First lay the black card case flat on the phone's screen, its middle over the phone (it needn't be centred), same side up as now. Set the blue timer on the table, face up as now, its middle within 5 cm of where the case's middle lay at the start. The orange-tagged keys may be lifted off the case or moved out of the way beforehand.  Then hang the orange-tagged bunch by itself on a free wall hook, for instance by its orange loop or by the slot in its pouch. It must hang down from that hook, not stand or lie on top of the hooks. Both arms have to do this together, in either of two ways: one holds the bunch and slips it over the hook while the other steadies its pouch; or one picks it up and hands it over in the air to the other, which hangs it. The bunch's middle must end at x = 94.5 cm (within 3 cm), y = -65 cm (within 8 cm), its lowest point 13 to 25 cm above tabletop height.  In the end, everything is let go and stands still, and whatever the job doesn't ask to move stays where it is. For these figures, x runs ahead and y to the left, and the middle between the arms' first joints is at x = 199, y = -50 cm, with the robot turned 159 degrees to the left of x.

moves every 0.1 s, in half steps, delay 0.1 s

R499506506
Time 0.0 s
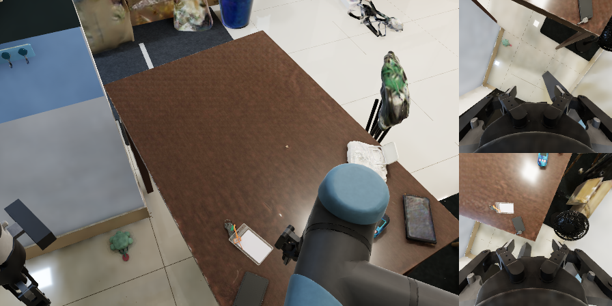C552 R532664307499600502576502436085 L407668304498600498576500435085

R498526518500496500500
R494554535500492500500
R488584551498490501500
R479610559497488499500
R469632559497484499500
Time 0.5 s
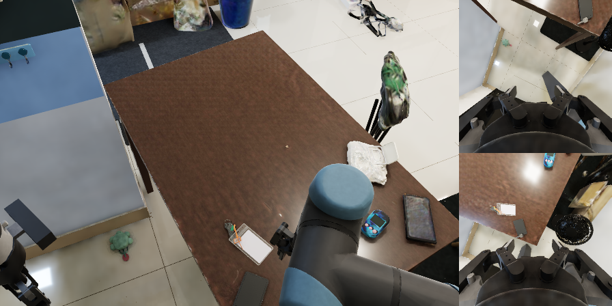C552 R531674315499600502579502439085 L407668304498600498576500435085

R459646551497482499500
R450654540497482499500
R443656526497482499500
R439652509497482499500
R439642495497482499500
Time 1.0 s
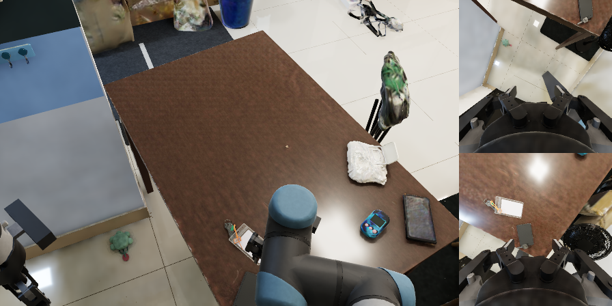C552 R521707325500600501587501451085 L407668304498600498576500435085

R444624484497484499500
R452602479497488499500
R464578478497492499500
R478550481
R489524488
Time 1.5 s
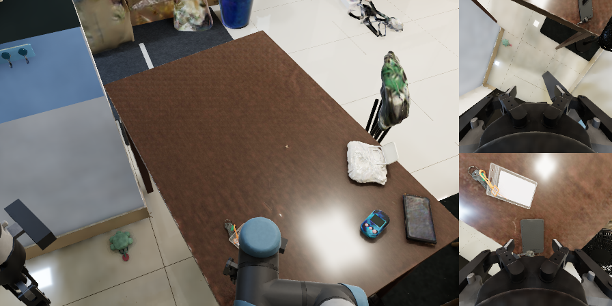C552 R510730323500600500591500459085 L407668304498600498576500435085

R497508492
R499504496
R499504496
R499504496
R499502496
hold
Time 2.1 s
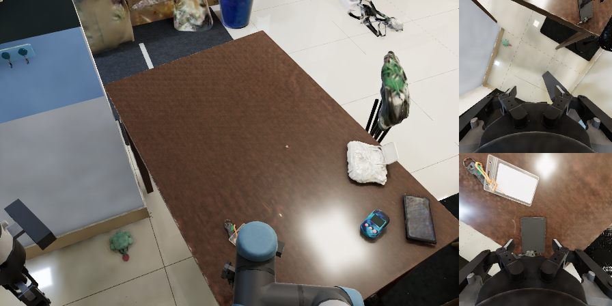C552 R510732322500600500592500460085 L407668304498600498576500435085

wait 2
R499506498500498500500
R500512500
R500514500
R500512500
R500512500
R500512500
R500510500
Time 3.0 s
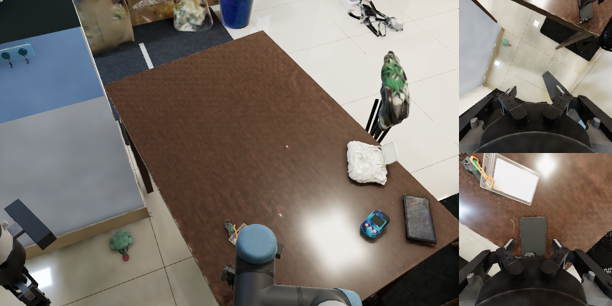C552 R510735322500600500592500461085 L407668304498600498576500435085

R500508500
R500508500
R500508500
R500508500
R500506500
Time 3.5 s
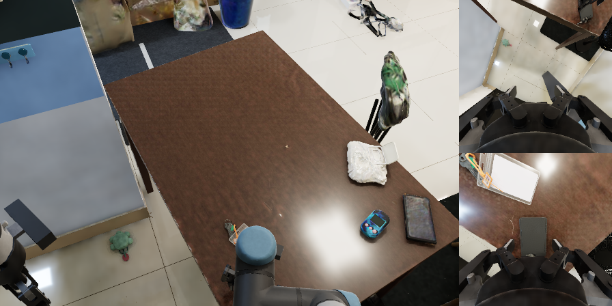C552 R510737322500600500592500461085 L407668304498600498576500435085

R500506500
R500506500
R500508500
R500506500
R500506500
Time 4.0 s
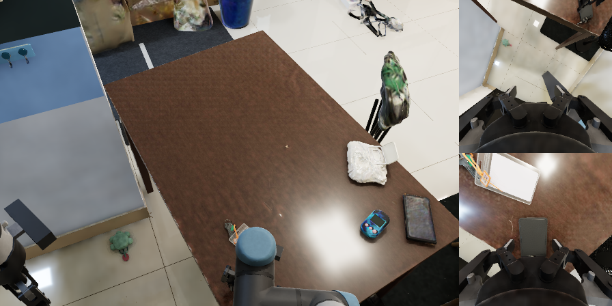C552 R510738322500600500592500461085 L407668304498600498576500435085

R501506502
R501508502
R500506500
hold
hold
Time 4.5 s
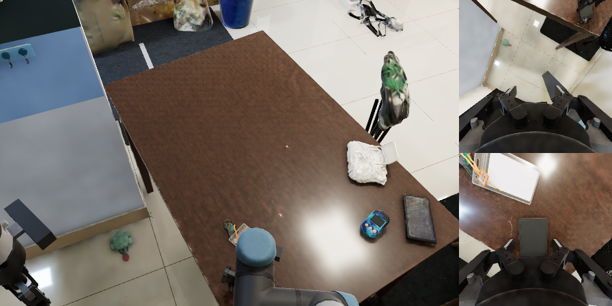C552 R510739322500600500592500461085 L407668304498600498576500435085

hold
hold
R500500500500500500460
R500500500500500500460
R500500500500500500460
R500500500500500500460
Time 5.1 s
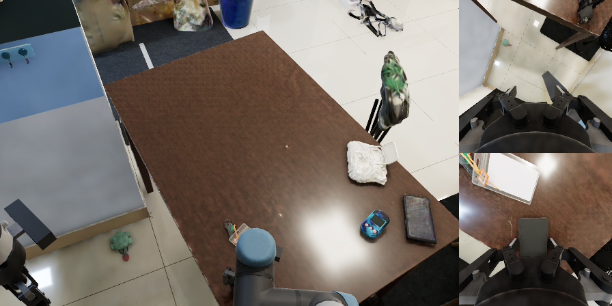C552 R510739322500600500592500461065 L407668304498600498576500435085

R500496500500500500460
R500498500500500500460
R500498500500500500460
hold
hold
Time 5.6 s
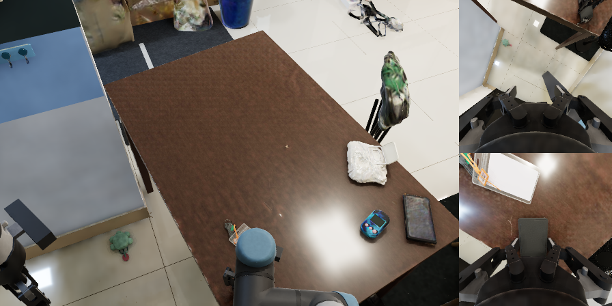C552 R510739322500600500592500461062 L407668304498600498576500435085

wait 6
R500486500
R500474500
R500466500
R501466502
R501474502
R501484502
